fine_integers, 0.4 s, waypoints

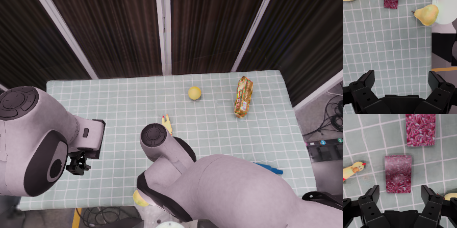R 353 49 65, 0 0 -100, -100 8 0, 67. L 320 247 295, -3 1 -100, -100 0 3, 85. Camera 198 -12 915, 38 3 -92, 5 -100 -1
35301,4904,6457,21300,-23043,-20,6748,32031,24734,29499,22095,-22143,-369,8492

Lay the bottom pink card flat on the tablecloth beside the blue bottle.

35678,5105,6432,21291,-23055,-19,6755,32028,24733,29495,22094,-22142,-370,8491
